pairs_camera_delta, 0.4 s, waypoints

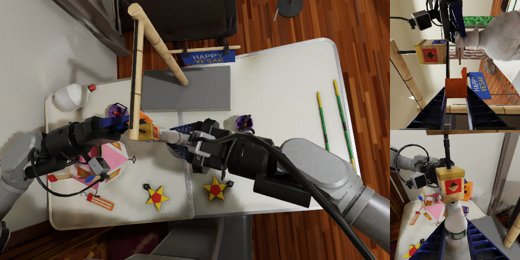R -57 17 564, -90 -19 38, 25 -96 10, 32. L -145 -27 575, 95 -25 -18, 21 13 97, 30. Camera 903, -19 -11 -98

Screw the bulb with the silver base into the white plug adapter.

R: position x=+0 y=+0 z=+0 grip=-32 | L: position x=-6 y=+13 z=-1 rotation rx=-2.9 ry=-1.4 rz=-10.7 grip=-30
